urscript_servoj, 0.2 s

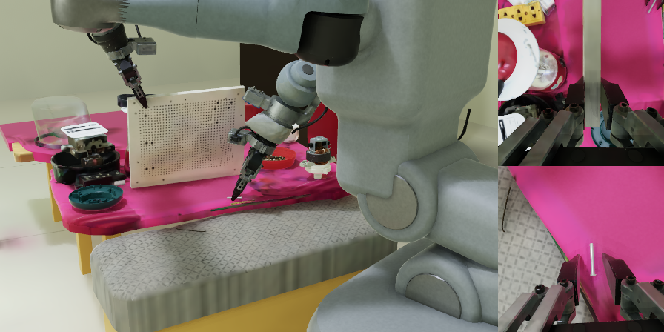R joints 28 65 -90 121 125 -9 53, 368 49 12, 38 29 -88, 62 -79 0, 25. L joints -39 -43 67 -77 -28 2 80, 548 157 216, 0 -43 -90, -89 41 -19, 14. Camera -518 908 488, 66 -68 -31, -72 -70 -1
servoj([0.4915, 1.1390, -1.5756, 2.1198, 2.1754, -0.1484, 0.9320]) # right
rq_move(192) # right
servoj([-0.6747, -0.7575, 1.1615, -1.3418, -0.4917, 0.0357, 1.4040]) # left
rq_move(220) # left

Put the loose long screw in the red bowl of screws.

servoj([0.4904, 1.1422, -1.5776, 2.1168, 2.1773, -0.1475, 0.9317]) # right
rq_move(199) # right
rq_move(255) # left
